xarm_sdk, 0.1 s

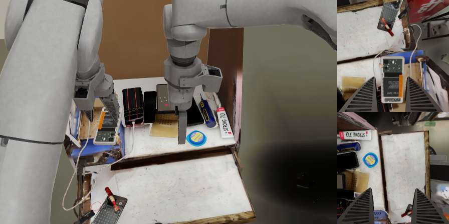R 495 1 251, 0 3 -100, -100 0 0, 94. L 565 231 233, 9 -1 -100, 10 99 0, 67. Camera -64 49 906, 69 -2 -73, -5 -100 -2
right.set_servo_cartesian([494.9, 1.0, 251.1, -180.0, 1.7, -89.7])
right.set_gripper_position(666)
left.set_servo_cartesian([564.6, 230.7, 233.4, -179.9, 4.9, 174.1])
left.set_gripper_position(478)

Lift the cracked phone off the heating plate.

right.set_servo_cartesian([494.7, 0.8, 251.0, -179.9, 1.7, -89.7])
right.set_gripper_position(676)
left.set_servo_cartesian([564.4, 232.1, 230.2, -180.1, 4.7, 174.2])
left.set_gripper_position(477)
